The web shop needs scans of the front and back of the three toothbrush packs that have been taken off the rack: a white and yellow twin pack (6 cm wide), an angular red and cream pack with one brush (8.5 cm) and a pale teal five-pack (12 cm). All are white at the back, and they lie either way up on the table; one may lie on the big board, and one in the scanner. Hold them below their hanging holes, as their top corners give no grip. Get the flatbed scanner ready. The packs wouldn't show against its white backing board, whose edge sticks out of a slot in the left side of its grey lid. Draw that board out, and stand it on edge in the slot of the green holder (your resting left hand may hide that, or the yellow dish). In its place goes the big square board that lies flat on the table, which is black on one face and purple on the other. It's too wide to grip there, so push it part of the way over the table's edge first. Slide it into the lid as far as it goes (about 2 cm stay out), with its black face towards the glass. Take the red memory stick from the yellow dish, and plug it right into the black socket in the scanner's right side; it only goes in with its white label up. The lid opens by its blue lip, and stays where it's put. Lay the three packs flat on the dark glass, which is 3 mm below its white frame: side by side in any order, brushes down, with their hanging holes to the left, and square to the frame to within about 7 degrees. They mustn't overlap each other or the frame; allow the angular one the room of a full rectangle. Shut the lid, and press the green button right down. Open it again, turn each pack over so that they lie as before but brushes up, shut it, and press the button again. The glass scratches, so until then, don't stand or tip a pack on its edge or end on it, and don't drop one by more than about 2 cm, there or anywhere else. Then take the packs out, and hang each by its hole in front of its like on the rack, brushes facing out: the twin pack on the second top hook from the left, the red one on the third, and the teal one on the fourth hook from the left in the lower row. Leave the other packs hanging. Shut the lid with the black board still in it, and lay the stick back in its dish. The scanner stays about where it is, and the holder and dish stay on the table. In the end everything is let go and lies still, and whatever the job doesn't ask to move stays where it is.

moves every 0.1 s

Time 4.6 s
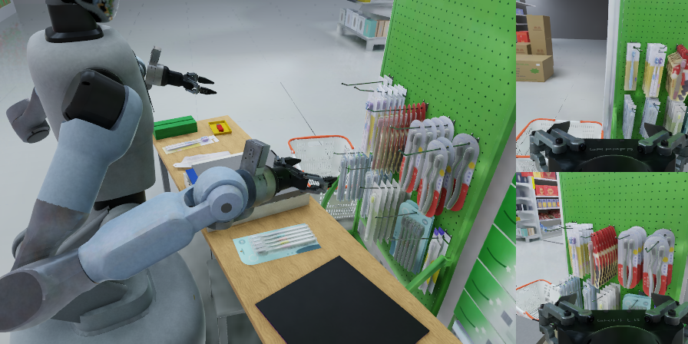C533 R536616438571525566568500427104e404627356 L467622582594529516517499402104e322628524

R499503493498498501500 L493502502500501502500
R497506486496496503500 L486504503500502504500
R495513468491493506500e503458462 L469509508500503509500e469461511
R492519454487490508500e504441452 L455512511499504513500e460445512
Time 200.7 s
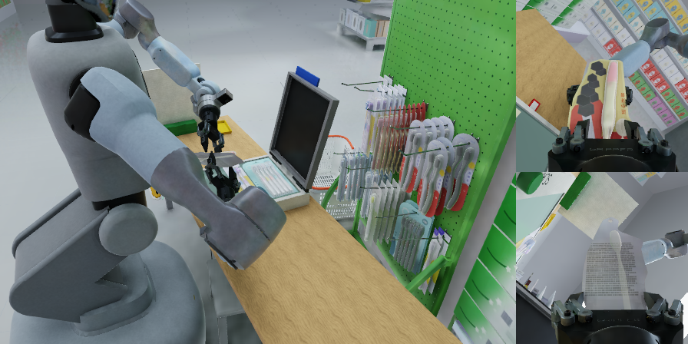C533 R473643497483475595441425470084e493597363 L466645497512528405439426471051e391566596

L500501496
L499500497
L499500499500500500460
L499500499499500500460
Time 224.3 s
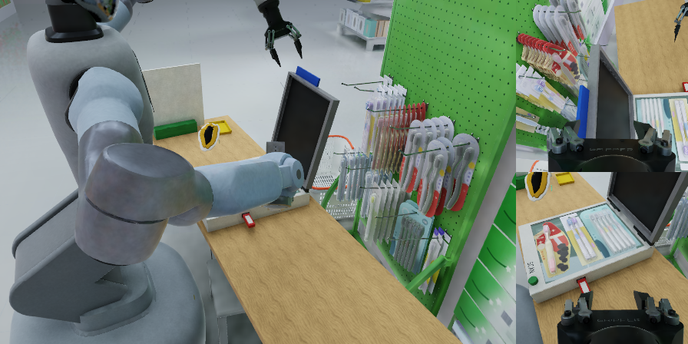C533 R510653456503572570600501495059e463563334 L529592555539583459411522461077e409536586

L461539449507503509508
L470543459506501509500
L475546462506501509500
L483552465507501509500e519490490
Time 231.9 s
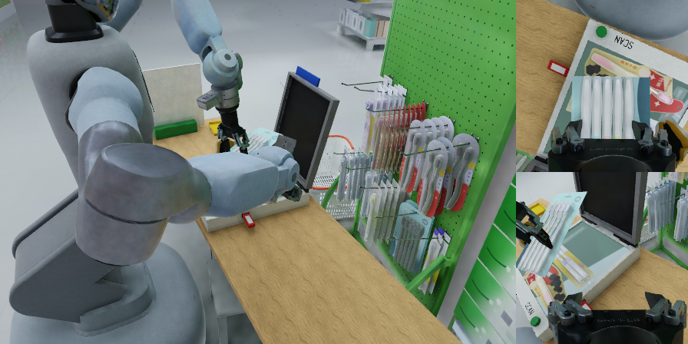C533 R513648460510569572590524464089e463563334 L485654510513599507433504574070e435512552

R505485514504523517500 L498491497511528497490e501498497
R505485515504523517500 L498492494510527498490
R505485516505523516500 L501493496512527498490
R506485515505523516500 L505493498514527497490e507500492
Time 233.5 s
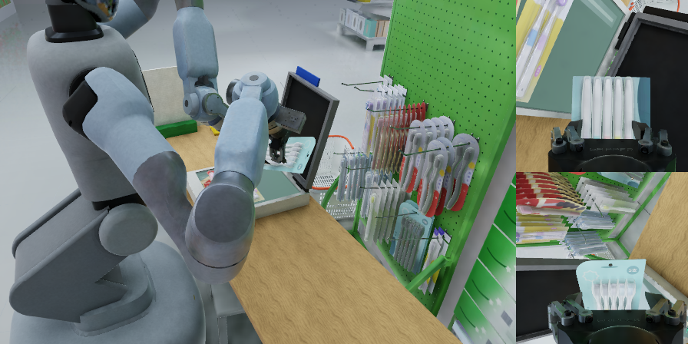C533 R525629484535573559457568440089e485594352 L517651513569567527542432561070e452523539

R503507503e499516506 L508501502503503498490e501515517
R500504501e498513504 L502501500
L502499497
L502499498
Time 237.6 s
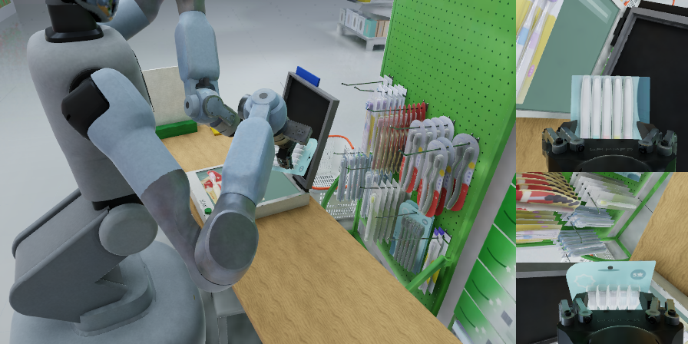C533 R530640492534574559456568441070e484613364 L519651513570566527541431560085e452527544

L493494497
L484485494e490504522
L476479490e486505528
R505500495498499498490e496504500 L472479486
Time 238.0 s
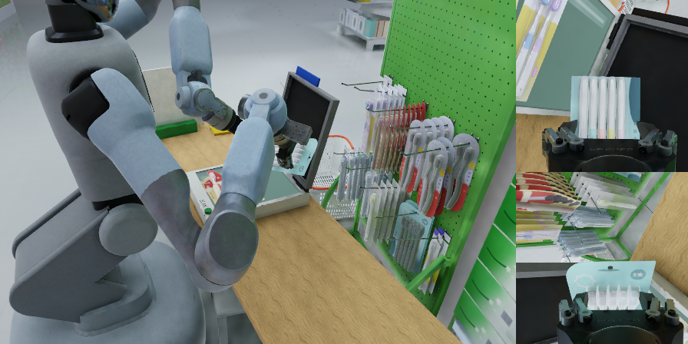C533 R530640491534574559457568440070e483613363 L512644512570565528541431560085e449527550

R509500489497499496490e496501497 L472478485
R519502474492499493490 L481482490e491500514
R529503461488499489490 L488488493e494508516
R538502454485498486490 L492498496
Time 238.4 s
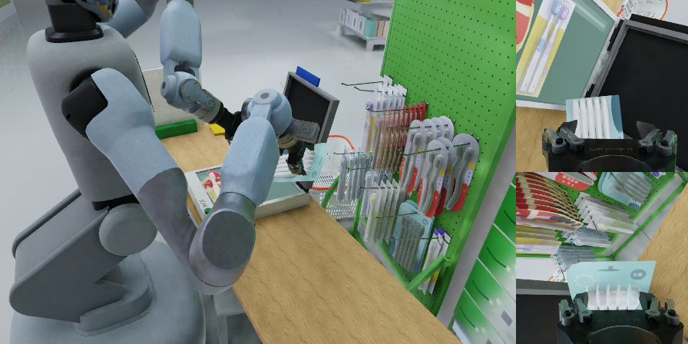C533 R539640480543575550468564431070e483609359 L505638509571565527541431559085e446526554

R541503451482497485490 L496500497
R542503456481497484490 L498501499
R540502463481496484490 Le499508507
R538503475481494484490 Le499509509
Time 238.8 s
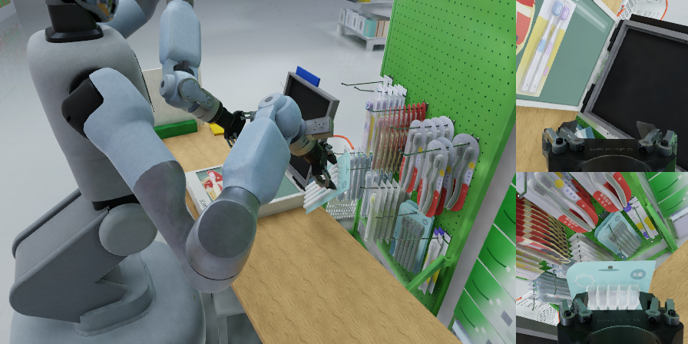C533 R555641464558574533487548413070e484602356 L505638508570565527541431559085e445527555

R539503481480493483490 L499502499
R537504495479492483490
R536504505479492484490
R532507515480491485490
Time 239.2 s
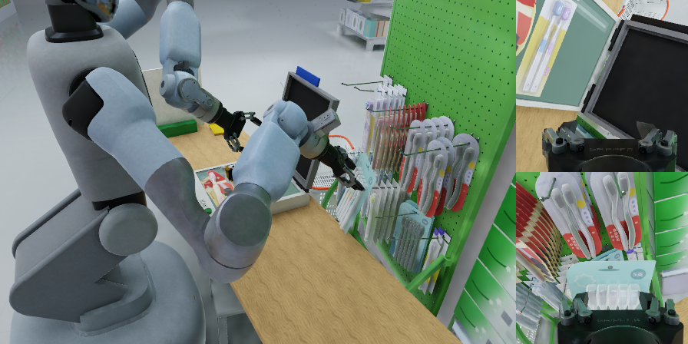C533 R571641463574565519508520402070e489604362 L505638508570566527541431560085e445528556

R531510518481491486490
R521523515486494491490
R514533507492497495490 Le499505505
R506545501496499499490 Le499505505
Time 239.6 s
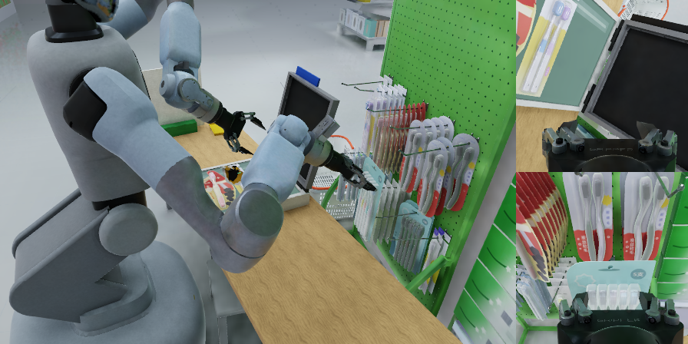C533 R579650469580558516518502402070e492609371 L505638508570566527541431560085e445529557

R502552497e489521505
R500556496e487524505
R500556495
R501555495
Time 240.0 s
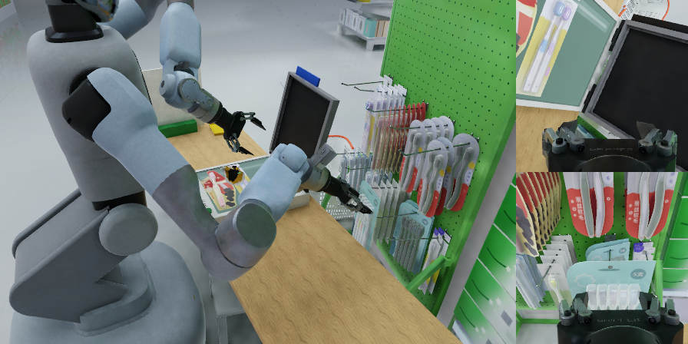C533 R580670469580558516518502402070e488616373 L505638508570566527541431560085e445530557

R500555496
R500554495
R501551495e487521511
R507536496e491517511
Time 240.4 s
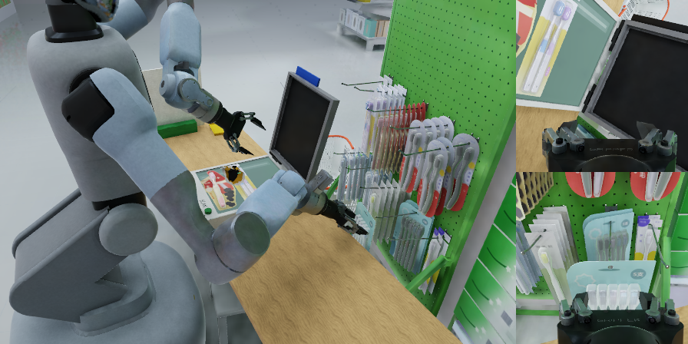C533 R580690470580559516518501402070e485623377 L505638508570566527541431560085e445530557

R512522496
R512506496
R506500497
R501500499
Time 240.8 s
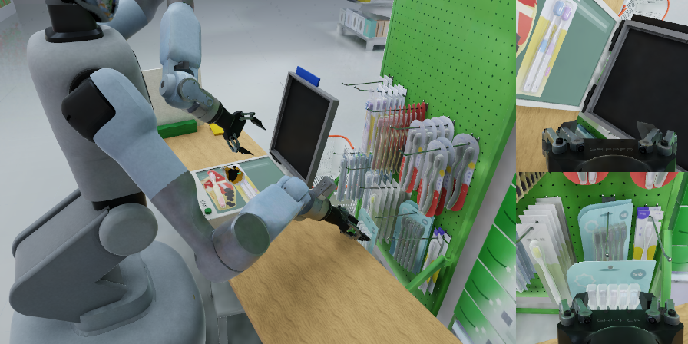C533 R583693469579559515518501402070e485624380 L505638508570566527541431560085e445530557

R501500498
R501500498
R501500498
R501500498
R501500498
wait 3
R505497502
R510495506
R511495507
R509498505
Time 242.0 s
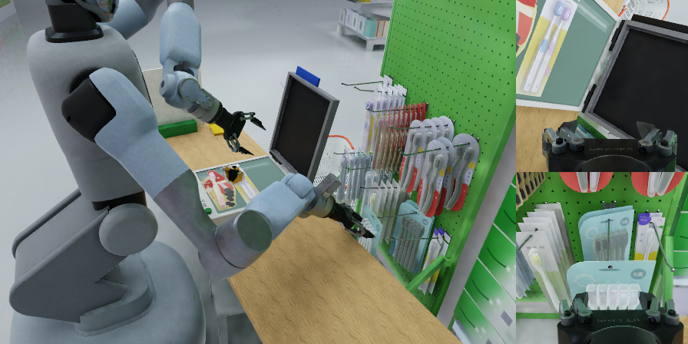C533 R586692470580558515517501401070e486624381 L505638508570566527541431560085e445530557

R507501502
R507500503
R506500503
R507499503
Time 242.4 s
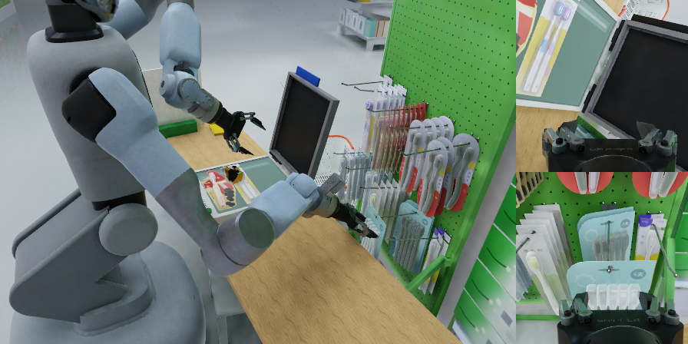C533 R588692471580559515517501402070e487624383 L505638508570566527541431560085e445530557

R505499502
R502500501
hold
hold
R504502501
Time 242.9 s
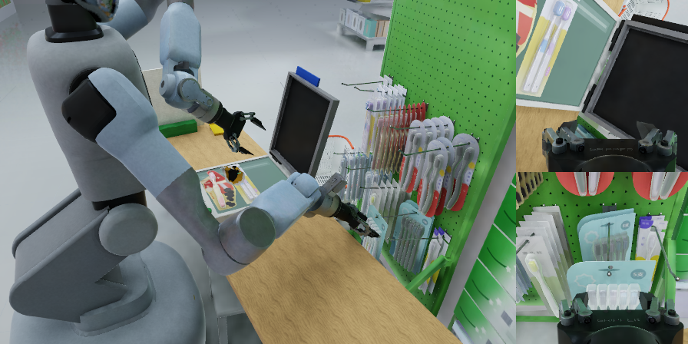C533 R590692471580559515517501402070e488624384 L505638508570566527541431560085e445530557

R508505502
R510505502
R510505502
R510503502
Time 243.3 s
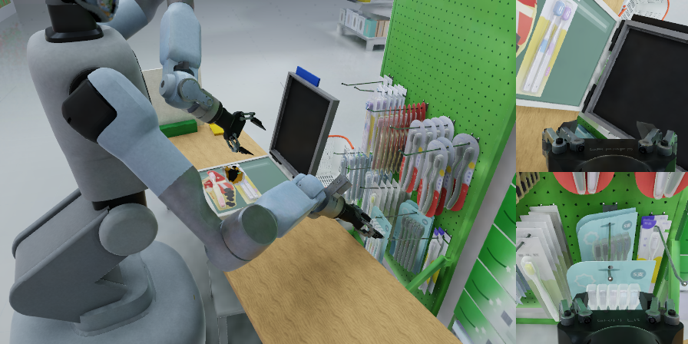C533 R594694472580559515517501402070e489624387 L505638508570566527541431560085e445530557

R510503501
R511502502
R510502502
R506501501
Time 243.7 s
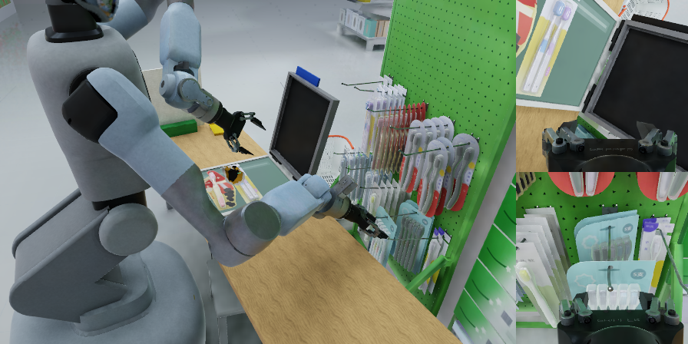C533 R597694473580559515517501401070e490624389 L505638508570566527541431560085e445530557

R502501500
hold
hold
R500500500499500500516 L496503507498502503460
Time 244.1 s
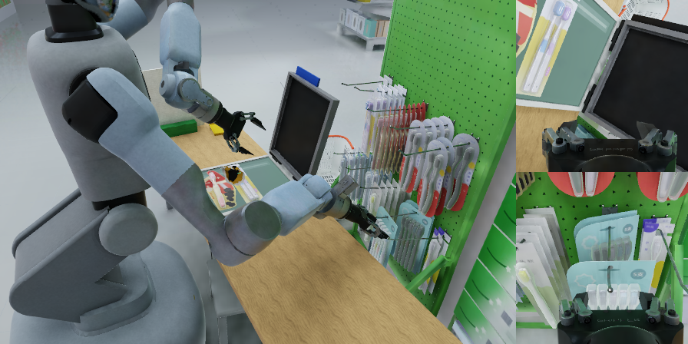C533 R598695473580559515517501401070e490624389 L505638508570566527541431560085e445530557

R500500500500500500516 L492505514496504505460
R492495499500500500515 L483509533492508509467
R484490498500500500506 L476514546488513514486
R474484497 L469517561486513517495e391481545
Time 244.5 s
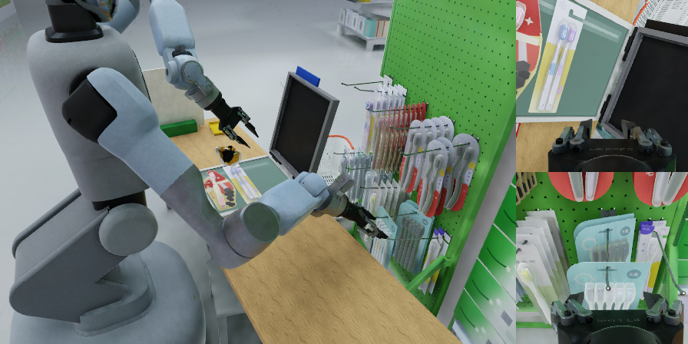C533 R594691471580558513516500401085e489624386 L498643518562578506561448559043e419528577

R469480497 L467518566485514519500e399480524
R462477498501496500500 L466518573485516520500e414488515
R474486502501496500500 L473513560489512515500e441495509
R471487501500496501500e489500483 L468515567488513517500e458501507
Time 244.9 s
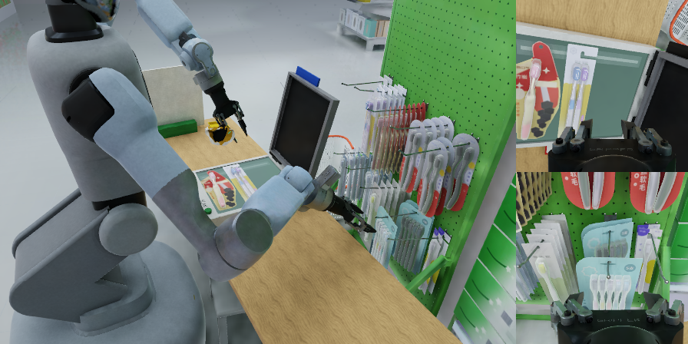C533 R583684470580558516519500402085e486621376 L487650536541589479582474551042e395524584

R456486506500487501461e486492469 L471515567487513517500
R442488512500477501461 L478514567488511515500
R436491515499473501471 L487511549492507510500
R433492518499471501490 L492509534496504506500
